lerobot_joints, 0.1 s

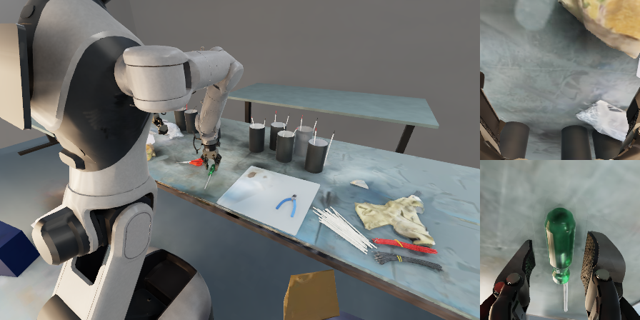R joints -171 95 121 -71 62 24 30, 383 -35 13, 0 0 -100, 38 -92 0, 46. L joints -35 -42 66 -101 134 -25 35, 370 340 136, 0 0 -100, -8 100 0, 120. Camera -315 -642 592, 73 46 -50, 52 -85 -1
{"right_j1.pos": -170.6, "right_j2.pos": 95.4, "right_j3.pos": 121.1, "right_j4.pos": -71.4, "right_j5.pos": 62.3, "right_j6.pos": 24.1, "right_j7.pos": 29.7, "right_grip.pos": 38, "left_j1.pos": -35.0, "left_j2.pos": -42.3, "left_j3.pos": 65.5, "left_j4.pos": -100.6, "left_j5.pos": 133.6, "left_j6.pos": -24.8, "left_j7.pos": 35.0, "left_grip.pos": 100}

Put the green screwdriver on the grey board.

{"right_j1.pos": -169.4, "right_j2.pos": 97.4, "right_j3.pos": 118.1, "right_j4.pos": -71.6, "right_j5.pos": 66.2, "right_j6.pos": 22.0, "right_j7.pos": 28.4, "right_grip.pos": 16, "left_j1.pos": -35.0, "left_j2.pos": -42.3, "left_j3.pos": 65.5, "left_j4.pos": -100.6, "left_j5.pos": 133.6, "left_j6.pos": -24.8, "left_j7.pos": 35.0, "left_grip.pos": 100}
